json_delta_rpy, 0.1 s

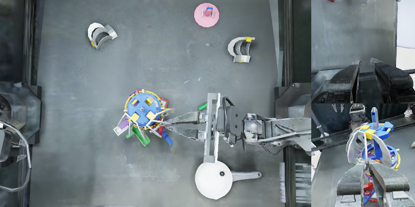R -24 -26 222, 7 98 -18, 98 -10 -18, 3. L -82 298 244, -20 -39 -90, -97 -3 23, 14. Camera -4 6 721, 6 0 -100, 0 -100 0

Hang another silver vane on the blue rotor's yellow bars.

{"right": {"position": {"x": 0.5, "y": -0.5, "z": -0.6}, "rotation": {"roll": -0.7, "pitch": -0.7, "yaw": -0.1}, "grip": 0.00}}
